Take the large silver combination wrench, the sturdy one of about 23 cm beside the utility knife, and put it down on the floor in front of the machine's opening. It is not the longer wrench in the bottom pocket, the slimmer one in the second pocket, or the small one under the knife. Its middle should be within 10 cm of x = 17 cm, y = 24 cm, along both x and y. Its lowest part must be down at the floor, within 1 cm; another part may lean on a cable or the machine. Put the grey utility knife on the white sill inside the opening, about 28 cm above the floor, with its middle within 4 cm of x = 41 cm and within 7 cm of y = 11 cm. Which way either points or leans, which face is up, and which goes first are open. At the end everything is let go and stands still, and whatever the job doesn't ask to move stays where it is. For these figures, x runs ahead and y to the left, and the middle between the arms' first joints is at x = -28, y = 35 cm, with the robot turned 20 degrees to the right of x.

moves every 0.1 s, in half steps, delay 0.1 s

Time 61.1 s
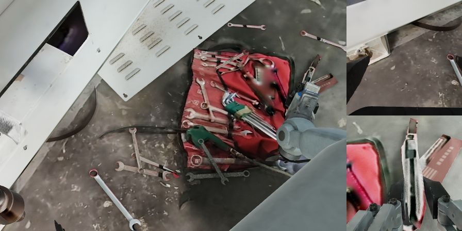C564 R604794414531558576593500462023e614680309 L425737295460557572587498549102e500687162

R500444500e545474492
R498414503
R490400503
R487438501
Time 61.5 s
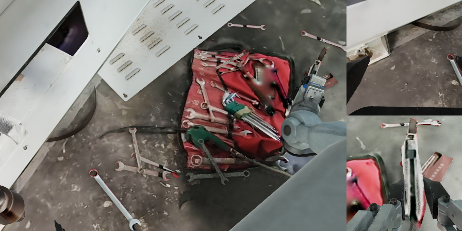C564 R606779415533557575592499461023e622675309 L425737295460557572587498549102e500687162

R484482498
R494506491
R499504494
R498502496
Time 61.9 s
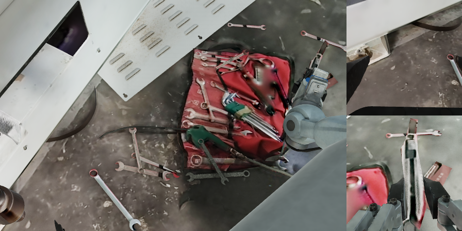C564 R604776415531557576592500462023e626671309 L425737295460557572587498549102e500687162

hold
hold
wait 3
R479486495503490500490
R455470491503480500490
